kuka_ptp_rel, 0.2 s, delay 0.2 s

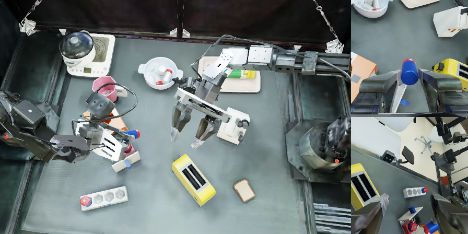R joints -16 2 18 64 68 30, -75 -42 238, -75 41 -51, -1 77 63, 59. L joints -32 -8 33 51 60 -122, -50 112 173, 47 -53 -70, -50 -82 29, 26. Camera -305 -25 877, 41 1 -91, 7 -100 2

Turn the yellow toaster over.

R: PTP_REL {A1 4.90, A2 -0.19, A3 -2.08, A4 -10.05, A5 -1.37, A6 6.53}
R: GRIP(59.8)
L: PTP_REL {A1 2.08, A2 0.19, A3 -1.26, A4 -7.02, A5 0.64, A6 4.01}
L: GRIP(0.0)
